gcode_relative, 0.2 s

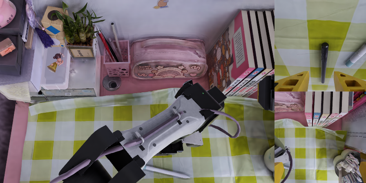R 274 -270 305, 44 3 -90, 1 -100 -3, 94. L 240 -24 58, -2 32 -95, -100 -8 -1, 30. Camera 61 31 813, 39 -1 -92, -2 -100 0

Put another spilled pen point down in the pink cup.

T2 G91 G1 X0.0 Y0.2 Z0.6 A-0.1 B0.1 C-0.2 S29.7
